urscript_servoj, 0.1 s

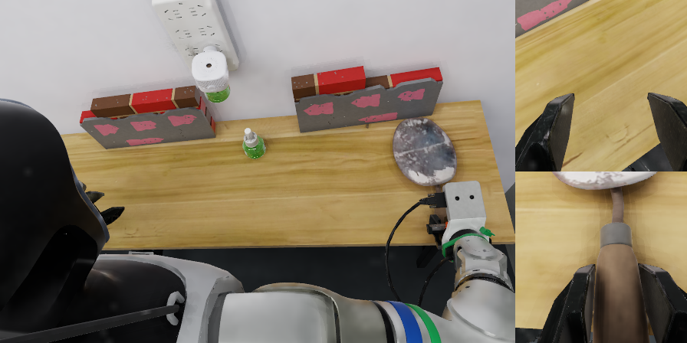R joints -10 -63 46 38 72 -6 19, 239 -355 18, 66 8 -74, 12 -99 0, 30. L joints 0 87 -44 -6 -62 -13 -8, 216 252 94, 66 -34 -67, -46 -89 0, 55. Camera -17 -189 717, 43 22 -88, 11 -97 -20
servoj([-0.1667, -1.0986, 0.8031, 0.6565, 1.2601, -0.1074, 0.3309]) # right
rq_move(158) # right
servoj([-0.0045, 1.5142, -0.7607, -0.1082, -1.0893, -0.2262, -0.1372]) # left
rq_move(79) # left

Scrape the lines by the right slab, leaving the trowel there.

servoj([-0.1673, -1.1014, 0.8069, 0.6626, 1.2666, -0.0861, 0.3456]) # right
rq_move(255) # right
rq_move(76) # left
